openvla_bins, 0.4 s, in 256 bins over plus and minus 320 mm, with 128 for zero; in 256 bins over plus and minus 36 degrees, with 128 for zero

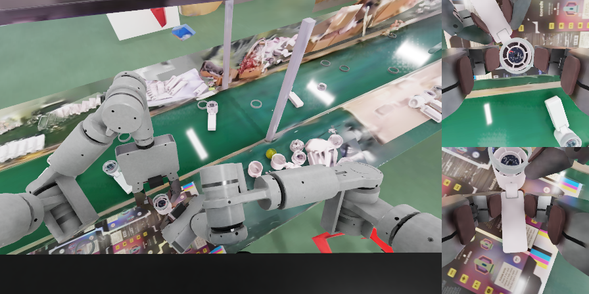R -167 243 758, -40 21 89, 66 -62 44, 37. L -214 197 751, -4 73 69, -92 24 -31, 46. Base. Head 0 55. Camera 788, -1 -58 -82

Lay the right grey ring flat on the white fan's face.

128 128 128 128 128 128 92 128 129 129 128 128 128 112 128 128 128 128 128
